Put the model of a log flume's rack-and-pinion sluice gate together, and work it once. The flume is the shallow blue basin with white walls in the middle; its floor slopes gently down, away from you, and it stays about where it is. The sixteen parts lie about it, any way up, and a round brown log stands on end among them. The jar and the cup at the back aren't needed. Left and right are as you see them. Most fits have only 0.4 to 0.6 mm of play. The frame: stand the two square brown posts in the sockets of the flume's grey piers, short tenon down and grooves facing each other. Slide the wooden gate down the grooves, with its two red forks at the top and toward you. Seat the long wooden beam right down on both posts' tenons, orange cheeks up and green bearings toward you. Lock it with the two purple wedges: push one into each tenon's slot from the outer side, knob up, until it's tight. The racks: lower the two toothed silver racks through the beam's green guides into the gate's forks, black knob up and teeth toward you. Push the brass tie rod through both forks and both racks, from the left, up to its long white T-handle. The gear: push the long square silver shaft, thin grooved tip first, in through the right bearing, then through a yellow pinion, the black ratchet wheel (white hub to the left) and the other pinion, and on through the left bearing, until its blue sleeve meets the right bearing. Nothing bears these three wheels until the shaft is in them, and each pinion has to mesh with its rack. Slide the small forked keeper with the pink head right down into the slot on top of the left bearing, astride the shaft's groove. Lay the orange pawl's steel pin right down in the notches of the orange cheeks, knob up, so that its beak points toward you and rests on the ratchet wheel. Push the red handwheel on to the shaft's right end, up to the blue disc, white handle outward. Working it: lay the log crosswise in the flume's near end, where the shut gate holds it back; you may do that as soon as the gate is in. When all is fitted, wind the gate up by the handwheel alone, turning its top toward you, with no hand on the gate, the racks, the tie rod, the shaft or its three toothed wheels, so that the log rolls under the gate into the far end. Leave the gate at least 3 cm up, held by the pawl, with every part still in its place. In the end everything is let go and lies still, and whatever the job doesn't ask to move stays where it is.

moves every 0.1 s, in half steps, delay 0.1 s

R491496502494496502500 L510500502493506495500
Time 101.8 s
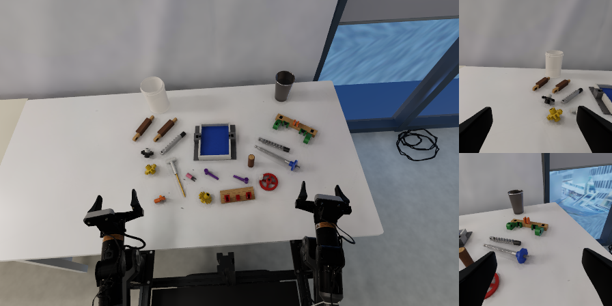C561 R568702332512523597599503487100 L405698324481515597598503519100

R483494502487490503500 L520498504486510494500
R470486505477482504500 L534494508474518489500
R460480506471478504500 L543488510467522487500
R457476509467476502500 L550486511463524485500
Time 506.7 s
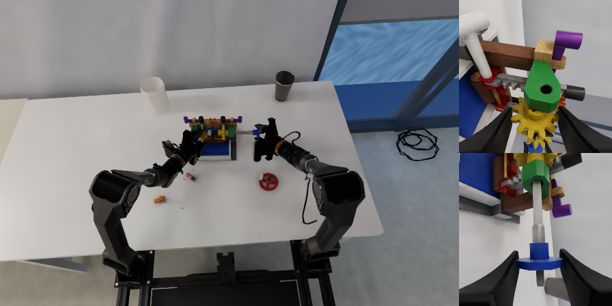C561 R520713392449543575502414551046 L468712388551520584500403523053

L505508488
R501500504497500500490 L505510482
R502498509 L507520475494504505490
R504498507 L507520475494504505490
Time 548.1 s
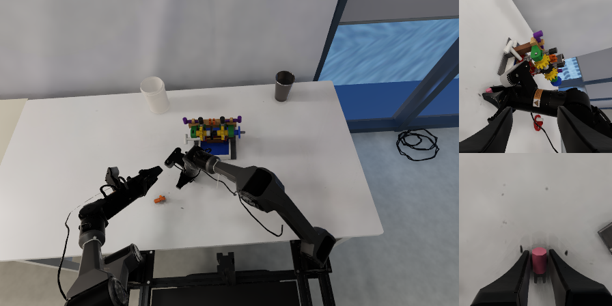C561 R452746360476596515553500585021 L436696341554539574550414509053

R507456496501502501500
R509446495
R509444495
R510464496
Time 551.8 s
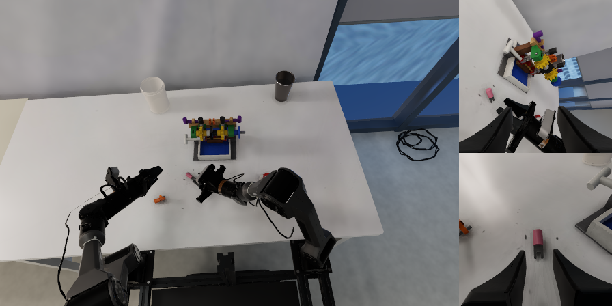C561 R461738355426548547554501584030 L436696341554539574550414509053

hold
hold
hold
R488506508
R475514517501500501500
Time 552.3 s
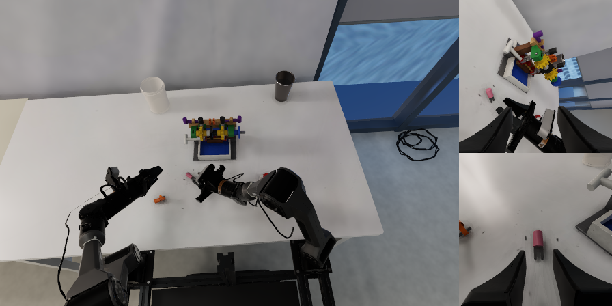C561 R461738355426548547554501584030 L436696341554539574550414509053

R465520523
R463524525
R468522521
R474520515
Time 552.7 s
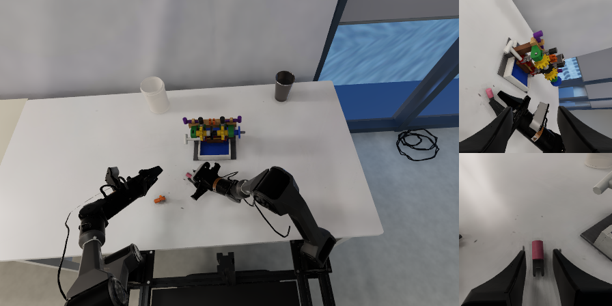C561 R454741359425546547553501585030 L436696341554539574550414509053

R488516508
R497512503
R503508500
R501508499
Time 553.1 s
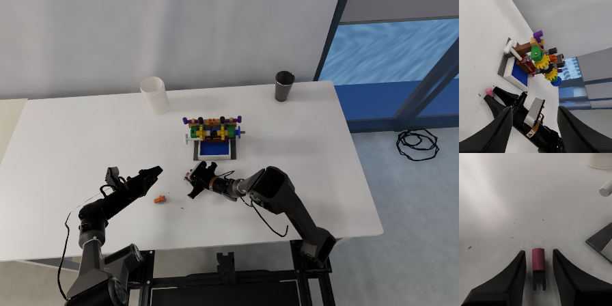C561 R452743360425546547553501585030 L436696341554539574550414509053

R503508500
R504508499
R504506499497500497470
R501504499499500499470
R501502499500500500484
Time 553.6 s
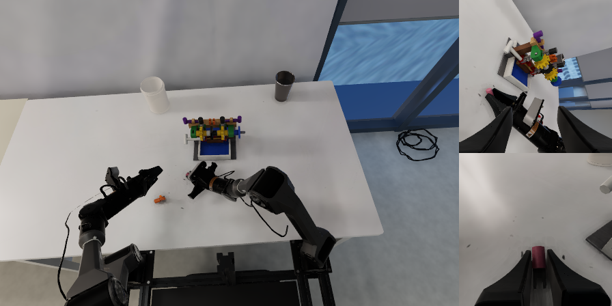C561 R453743360425547547554501584014 L436696341554539574550414509053

R501502499500500500487
R500502500500500500487
R500500500500500500487
R501476499
R501454499
R501438499
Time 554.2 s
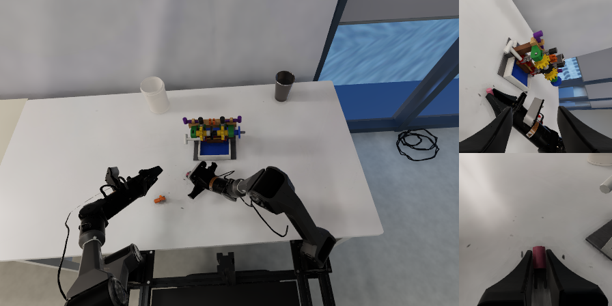C561 R453742360426548547554501584014 L436696341554539574550414509053

R500430500
R500450500
R499470499
R497482497
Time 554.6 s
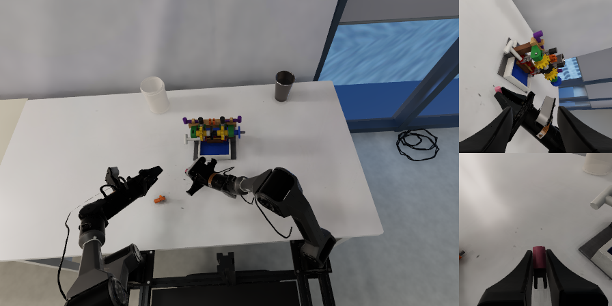C561 R453735361426548547555502584014 L436696341554539574550414509053

R497484497
R496484498
R496484498
R497486500
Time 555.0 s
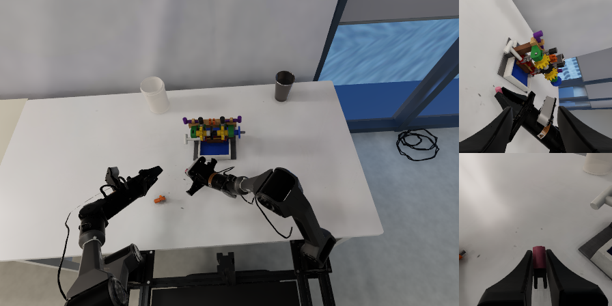C561 R453735360426548547555501584014 L436696341554539574550414509053

R499490499
R499496499
hold
hold
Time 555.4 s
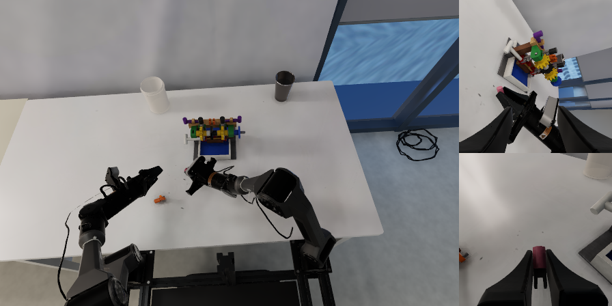C561 R453733360426547547554501584014 L436696341554539574550414509053

hold
R500474497501498499490
R500448494503496495490
R509454474511484477490
R515472454519474459490
R525498443526464448490
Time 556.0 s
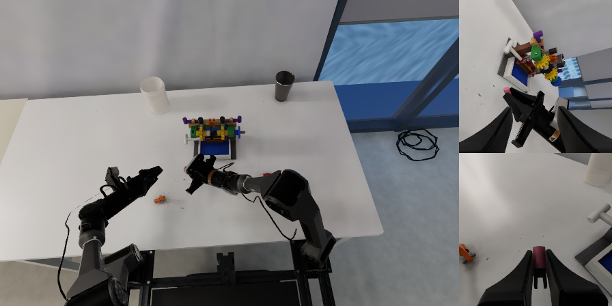C561 R454726357427552545548493587014 L436696341554539574550414509053

R532514440530460441490
R540524443530458441490
R546526446532458440490
R550524453532458442490
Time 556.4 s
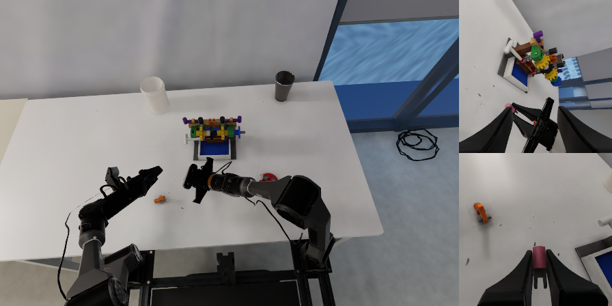C561 R458727349434565539525470592014 L436696341554539574550414509053

R552524459532458442490
R553524466532458442490
R553522472530456441490
R552522480530456441490
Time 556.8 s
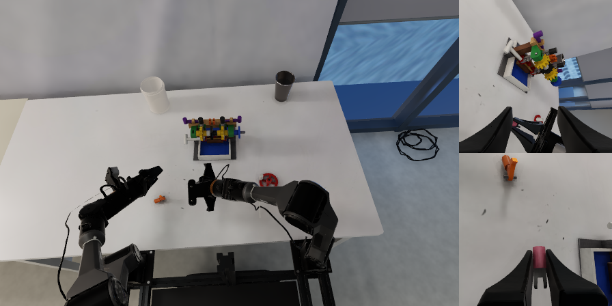C561 R466729343447576537491451587014 L436696341554539574550414509053

R552520486530456441490
R547518496530460444490
R544516504532458442490
R537510515532458442490
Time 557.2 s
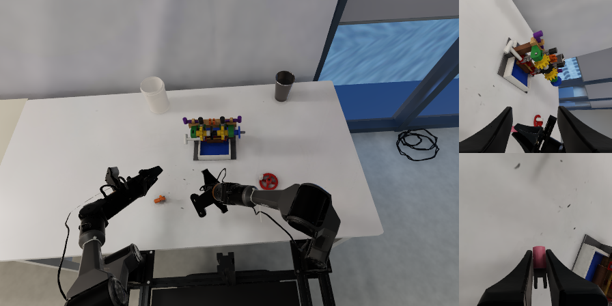C561 R474733340464585539454447572014 L436696341554539574550414509053

R533510522532458442490
R529512530532460440490
R528514534532460440490
R522512540533462438490
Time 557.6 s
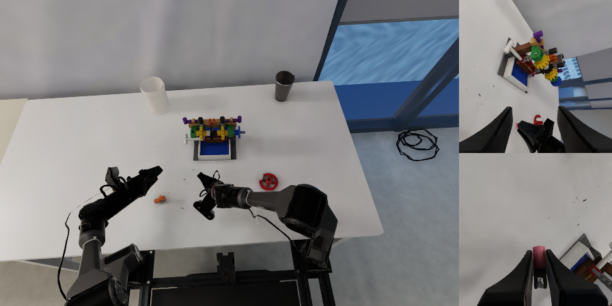C561 R478733343479585547425454549014 L436696341554539574550414509053

R519508542533462438490
R516506545534464435490
R513504548534466435490
R507518544533470441490
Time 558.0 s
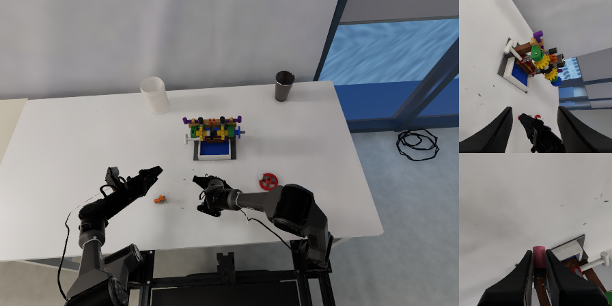C561 R480733350493580559406475523014 L436696341554539574550414509053

R506534540530474447490
R504544526521482463490
R506548513511492479490
R505532506505498490490
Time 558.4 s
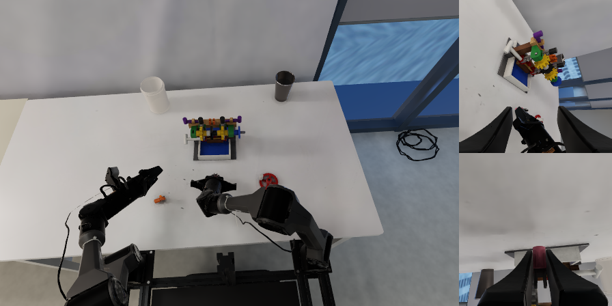C561 R480738355502572570400497507014 L436696341554539574550414509053

R507520505503502495490
R507514502
R508512500
R508510500
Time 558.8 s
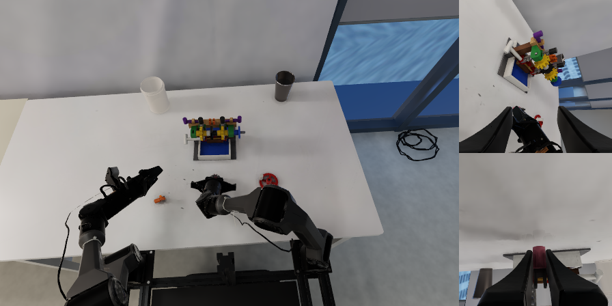C561 R480740355503571571400497506014 L436696341554539574550414509053

R508510500
R506508500
R506504500
R506502500
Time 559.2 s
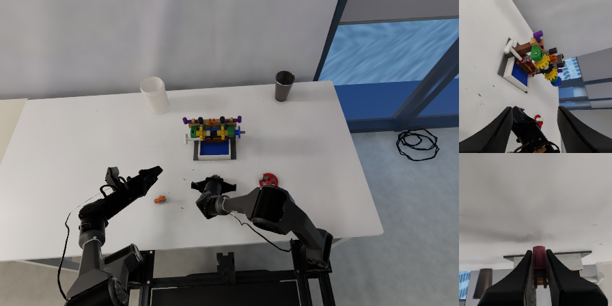C561 R480741355504571571400499506014 L436696341554539574550414509053

hold
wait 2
R501506501
R501512501
R500514500
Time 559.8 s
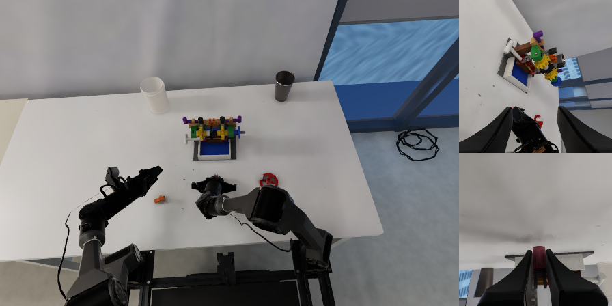C561 R480741356505570571400500507014 L436696341554539574550414509052

R500514500
R500514500
R497510500
R496506498
